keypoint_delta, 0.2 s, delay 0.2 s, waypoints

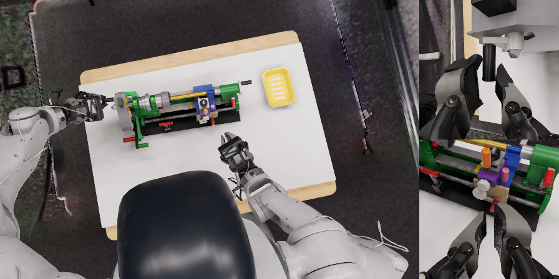R 49 1207 188, -49 34 80, 85 0 52, 7. L -329 1221 302, 64 61 46, 15 49 -86, 13. Camera 1361, 0 99 15, 100 0 0

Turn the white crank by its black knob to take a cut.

R500499501504503501497503497 L501490493501497503503503492
